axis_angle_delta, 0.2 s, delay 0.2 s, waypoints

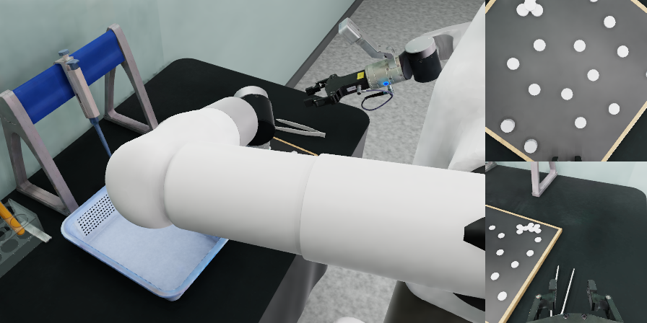R 383 -356 94, 82 31 -47, 35 -94 0, 39. L 365 -42 25, 7 -10 -99, -81 -59 0, 21. Camera 55 508 733, 38 -63 -68, -86 -52 0

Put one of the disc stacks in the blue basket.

right position: 0.0 0.0 0.0; rotation: 0.20 0.61 -0.77 0.1; gripper: 3.8
left position: 0.0 0.0 -0.1; rotation: -0.11 0.53 -0.84 0.1; gripper: 0.7
